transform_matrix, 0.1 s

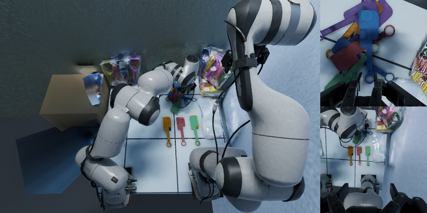R 271 -321 614, 0 0 -100, 0 -100 0, 90. L 524 -213 70, -1 0 -100, 29 -96 0, 29. Camera -171 4 1183, 48 -2 -88, -7 -100 -1
right matrix: 1.000 0.003 -0.003 0.271 0.003 -1.000 0.004 -0.321 -0.003 -0.004 -1.000 0.614; gripper: 0.090
left matrix: 0.958 0.288 -0.007 0.524 0.288 -0.958 0.001 -0.213 -0.007 -0.003 -1.000 0.070; gripper: 0.029

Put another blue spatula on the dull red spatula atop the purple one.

right matrix: 1.000 0.002 -0.003 0.271 0.002 -1.000 0.003 -0.320 -0.003 -0.003 -1.000 0.614
left matrix: 0.958 0.285 -0.007 0.536 0.285 -0.959 0.001 -0.208 -0.007 -0.003 -1.000 0.053
